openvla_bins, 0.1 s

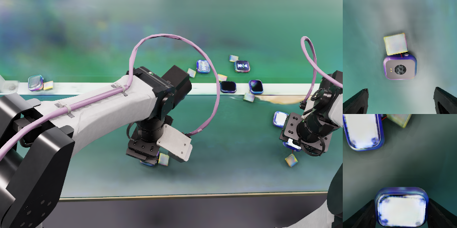R 324 73 750, 3 36 93, 90 39 -18, 50. L -51 80 694, -6 50 87, -34 81 -49, 67. Camera 715, 6 -50 -86

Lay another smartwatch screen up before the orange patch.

127 130 131 128 128 128 113 128 128 128 128 128 128 193
